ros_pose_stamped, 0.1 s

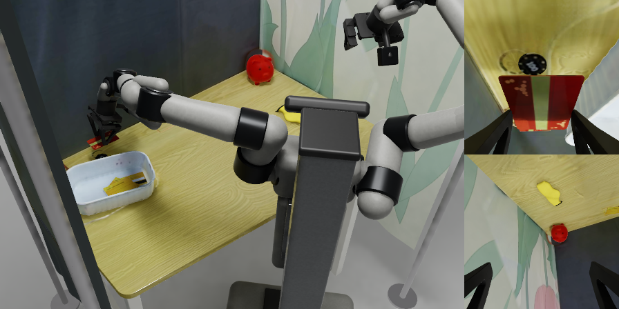R 309 -92 440, 47 17 -87, -34 94 1, 89. L 251 644 90, -26 23 -94, -68 -73 1, 53. Base. Camera -797 80 1031, 73 11 -67, 15 -99 0
right_pose: {position: {x: 0.3090, y: -0.0920, z: 0.4398}, orientation: {x: -0.165, y: 0.952, z: 0.048, w: 0.253}}
right_gripper: {position: 0.0890}
left_pose: {position: {x: 0.2506, y: 0.6444, z: 0.0905}, orientation: {x: -0.916, y: 0.362, z: 0.164, w: 0.059}}
left_gripper: {position: 0.0533}
base: {forward: 0.0000, left: 0.0000, turn_left: 0.000}

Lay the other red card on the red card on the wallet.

right_pose: {position: {x: 0.3090, y: -0.0920, z: 0.4395}, orientation: {x: -0.165, y: 0.952, z: 0.049, w: 0.252}}
left_pose: {position: {x: 0.2320, y: 0.6645, z: 0.0941}, orientation: {x: -0.910, y: 0.376, z: 0.161, w: 0.063}}
left_gripper: {position: 0.0400}
